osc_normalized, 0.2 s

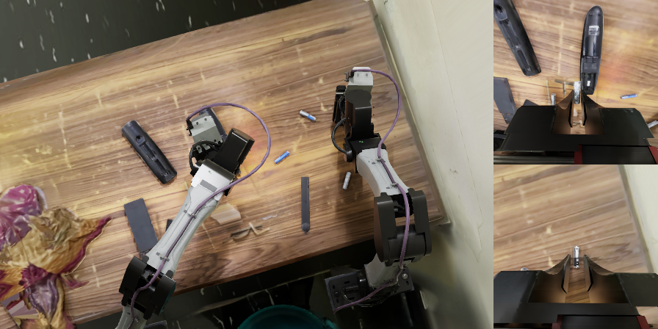R 462 -372 19, 73 -19 -65, -25 -97 0, 28. L 380 -11 73, 46 9 -88, 20 -98 0, 13. Camera 187 -36 1438, 13 -3 -99, -25 -97 0

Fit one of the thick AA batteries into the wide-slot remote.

[0.000, 0.000, 0.000, 0.000, 0.000, 0.000, 0.39, 0.028, -0.021, 0.005, -0.020, -0.022, 0.002, 1.00]
